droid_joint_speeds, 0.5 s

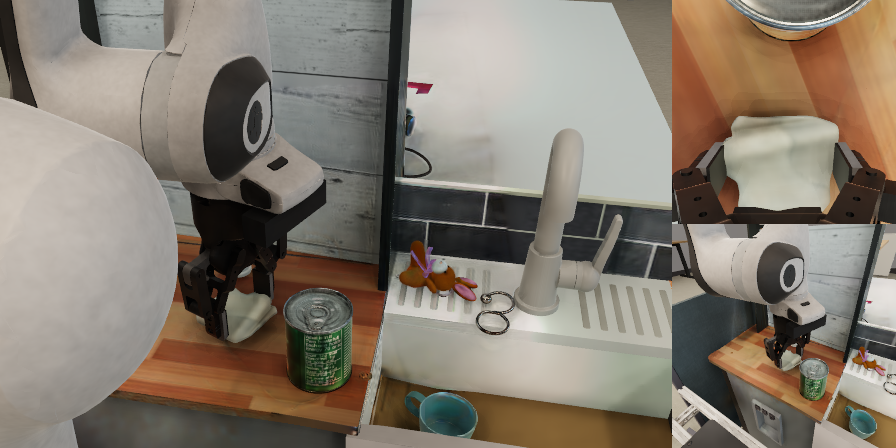R joints -7 12 4 -160 -6 173 70, 367 -11 165, 0 0 -100, -92 38 0, 64. Camera -181 -221 639, 83 16 -54, 20 -98 0

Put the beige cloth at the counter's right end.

[-0.06, 0.02, -0.11, 0.14, 0.16, -0.10, 0.33, 0.51]
